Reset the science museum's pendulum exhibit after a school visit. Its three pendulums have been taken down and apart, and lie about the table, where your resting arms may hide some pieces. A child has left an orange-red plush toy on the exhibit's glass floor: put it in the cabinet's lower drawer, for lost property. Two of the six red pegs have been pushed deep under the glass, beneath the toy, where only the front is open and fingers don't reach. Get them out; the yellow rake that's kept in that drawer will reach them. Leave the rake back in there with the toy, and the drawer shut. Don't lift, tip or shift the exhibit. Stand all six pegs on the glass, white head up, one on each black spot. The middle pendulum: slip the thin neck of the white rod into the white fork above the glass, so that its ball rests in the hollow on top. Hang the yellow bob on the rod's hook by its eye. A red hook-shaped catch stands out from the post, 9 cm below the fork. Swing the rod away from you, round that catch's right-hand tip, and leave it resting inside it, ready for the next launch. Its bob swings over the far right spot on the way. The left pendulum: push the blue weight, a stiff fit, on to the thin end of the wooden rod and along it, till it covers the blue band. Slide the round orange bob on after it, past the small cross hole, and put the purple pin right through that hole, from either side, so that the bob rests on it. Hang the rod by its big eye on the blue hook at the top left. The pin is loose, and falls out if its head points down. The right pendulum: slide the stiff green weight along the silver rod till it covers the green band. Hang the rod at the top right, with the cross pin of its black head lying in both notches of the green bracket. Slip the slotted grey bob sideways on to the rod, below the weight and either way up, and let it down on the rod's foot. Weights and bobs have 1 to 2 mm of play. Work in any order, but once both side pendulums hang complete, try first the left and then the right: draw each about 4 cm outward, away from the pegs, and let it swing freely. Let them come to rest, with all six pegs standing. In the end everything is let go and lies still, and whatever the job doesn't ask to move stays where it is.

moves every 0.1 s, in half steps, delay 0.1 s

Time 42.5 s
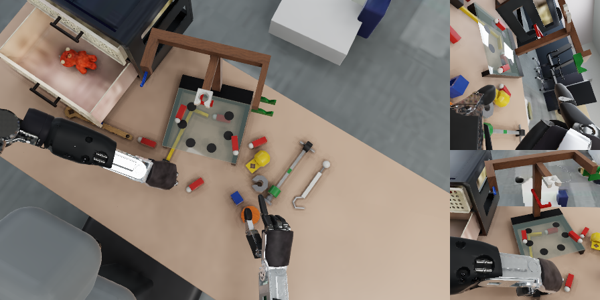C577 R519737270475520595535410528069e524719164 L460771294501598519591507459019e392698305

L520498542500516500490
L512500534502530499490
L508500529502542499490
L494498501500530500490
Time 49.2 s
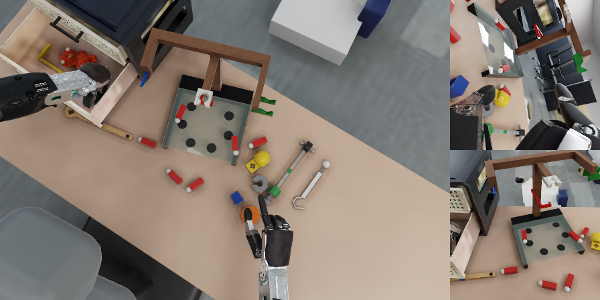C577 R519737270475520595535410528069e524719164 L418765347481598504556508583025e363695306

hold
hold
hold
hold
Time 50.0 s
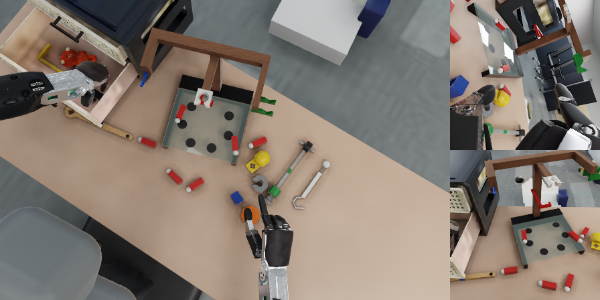C577 R519737270475520595535410528069e524719164 L418760347483598507555503583025e361692306

L498406496522500484500
L497396493524502481500
L483414475528494473500
L465440454528488464500
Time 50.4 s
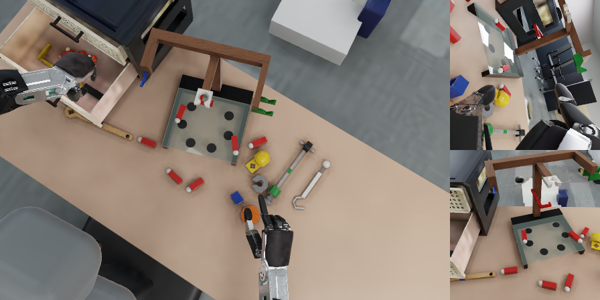C577 R519737270475520595535410528069e524719164 L417741346496597524553482583025e350684302

L446488436521482463500
L439518428516478461500
L443540433513478460500
L449544446513478460500
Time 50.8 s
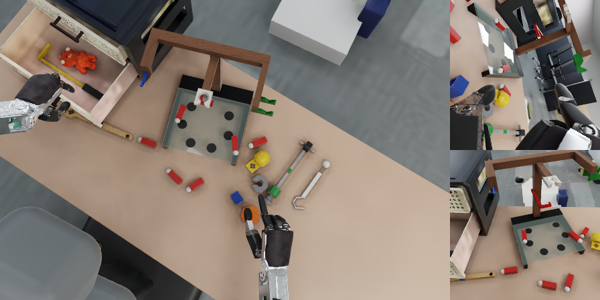C577 R519737270475520595535410528069e524719164 L407738334520589542531454583025e331684291

L460552458511478460500
L468556470511476460500
L480560483511478459500
L485562491511478459500
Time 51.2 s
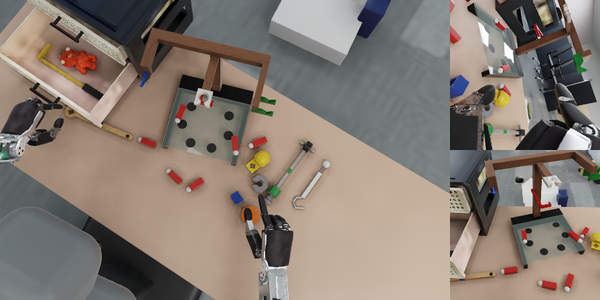C577 R519737270475520595535410528069e524719164 L400748328537574557500439579025e323693281

L491556504510480463500
L495552509507482466500
L506532519503488481500
L513516525499494494500
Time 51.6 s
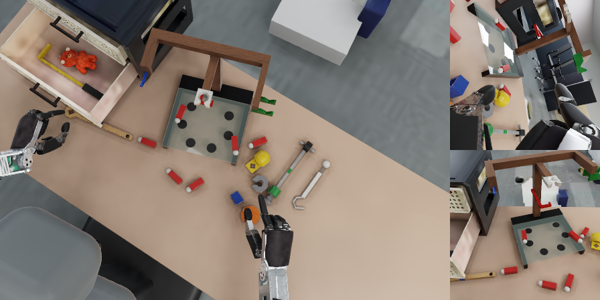C577 R519737270475520595535410528069e524719164 L399758329546558567475437573025e322711274

L515500524e513542486
L511500515e510542478
L502502506
hold
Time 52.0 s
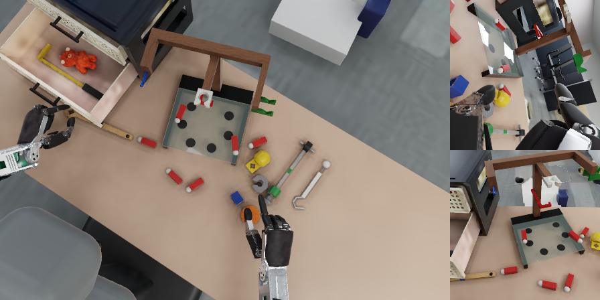C577 R519737270475520595535410528069e524719164 L402759333547557568472437572025e324719271

hold
hold
L508500508500500500472
L516500517500500500472
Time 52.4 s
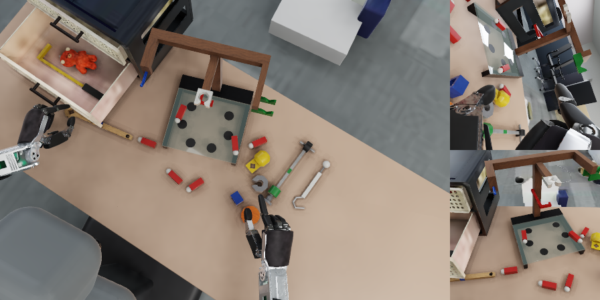C577 R519737270475520595535410528070e524719164 L402759333546557568472437572017e325720271

L523498523e522534499
L524500525e524538496
L527500537
L535498550
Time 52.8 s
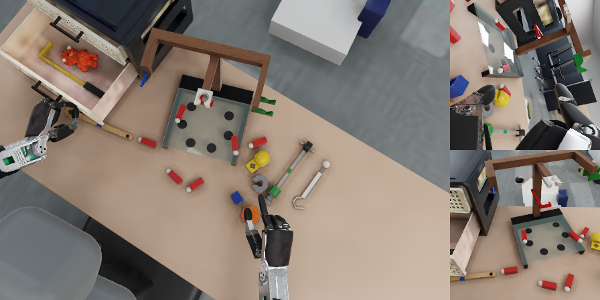C577 R519737270475520595535410528070e524719164 L406760338546557567473437573000e329725273

L540496557
L542498558e550524531
L542498558e554522529
L541498556
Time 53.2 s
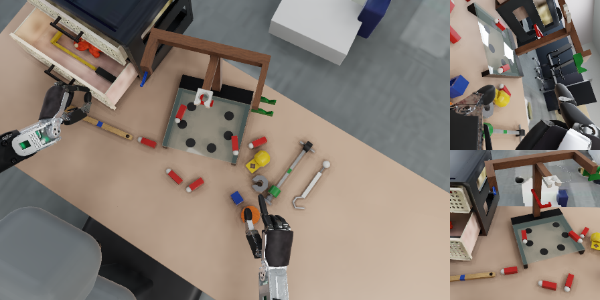C577 R519737270475520595535410528070e524719164 L414760349546557567473437573000e338729279

L540496557
L540496557
L537496551
L532496545
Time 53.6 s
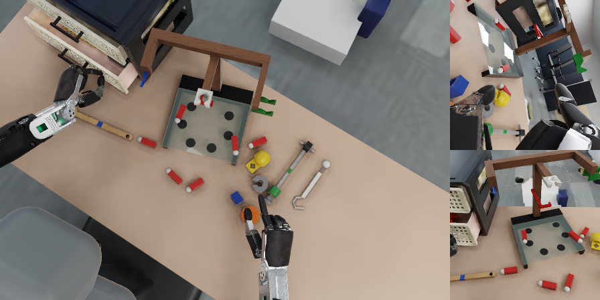C577 R519737270475520595535410528070e524719164 L422760361546557567472437573000e349730286

L525496533
L518496523
L517498519
L517498519
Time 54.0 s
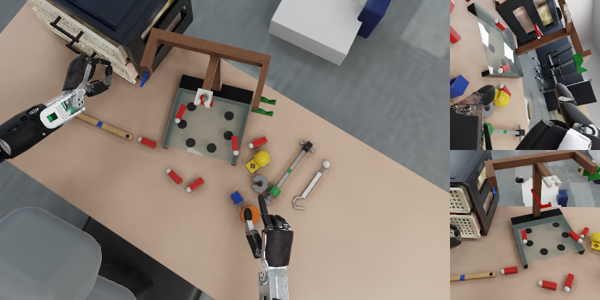C577 R519737270475520595535410528070e524719164 L426759367546557568472437572000e356729290

L513498516
L513498514
L508498508
L505498502
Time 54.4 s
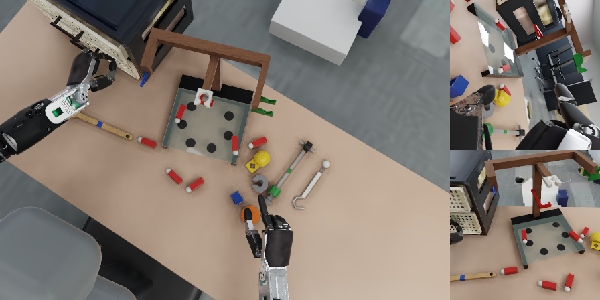C577 R519737270475520595535410528070e524719164 L428759370546557568472437572000e359729292

hold
hold
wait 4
R484506520494494487460 L496498491
R468510538492488475460 L491498484
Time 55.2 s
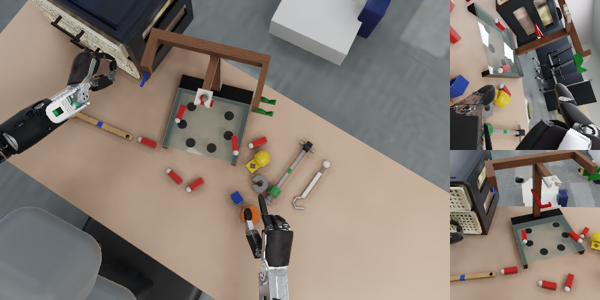C577 R518738271475521594533410529060e525719165 L429759370546557568472437572000e359729292

R457512553487484464483 L478498475
R452516562484482457500 L472498466
R448514568483478455500 L457492462
R448514568482478453500 L448486459
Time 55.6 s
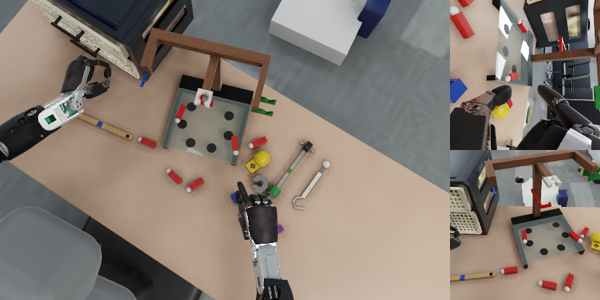C577 R509741282472539588503409542030e529721176 L424759364546557568472437573000e352729289

R448512568484478452500 L446478475
R450512565482478453500 L448472490
R450512565483480455500 L456470499
R450512565485480454500 L465476500
